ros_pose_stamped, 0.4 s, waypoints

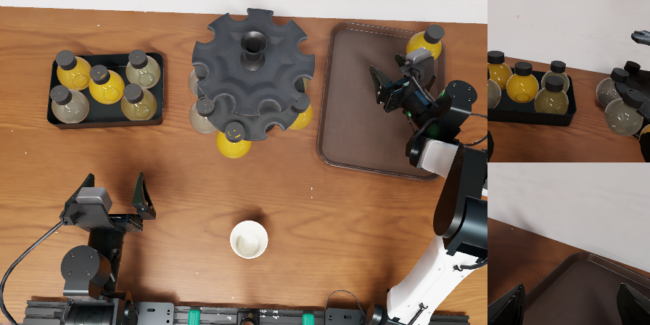R 533 -277 150, 88 44 -16, 45 -89 3, 60. L 243 252 193, 100 1 -8, 2 -99 16, 93. Camera 37 26 905, 33 0 -94, 3 -100 2
right_pose: {position: {x: 0.5325, y: -0.2768, z: 0.1495}, orientation: {x: -0.737, y: -0.188, z: -0.635, w: 0.139}}
right_gripper: {position: 0.0601}
left_pose: {position: {x: 0.2428, y: 0.2523, z: 0.1926}, orientation: {x: 0.732, y: 0.062, z: 0.676, w: 0.052}}
left_gripper: {position: 0.0928}

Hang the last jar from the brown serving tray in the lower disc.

right_pose: {position: {x: 0.5833, y: -0.3731, z: 0.1294}, orientation: {x: -0.786, y: -0.037, z: -0.617, w: 0.033}}
right_gripper: {position: 0.0602}
left_pose: {position: {x: 0.2428, y: 0.2523, z: 0.1928}, orientation: {x: 0.732, y: 0.062, z: 0.676, w: 0.052}}
